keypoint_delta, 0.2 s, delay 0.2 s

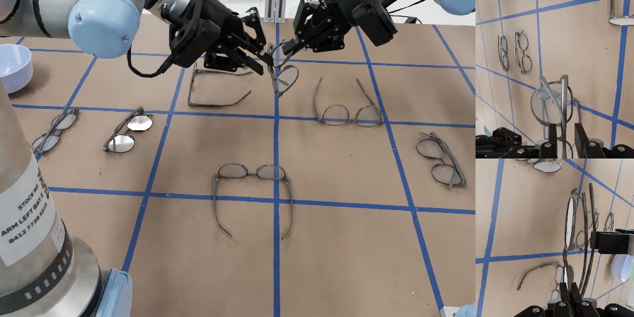R 101 384 657, -73 68 3, -68 -72 -16, 4. L 47 383 606, 75 66 10, -66 75 6, 20. Camera 572, 1 72 70, 100 -1 0

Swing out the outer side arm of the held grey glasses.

R500500500497497499503503500 L505502503513486493487516496
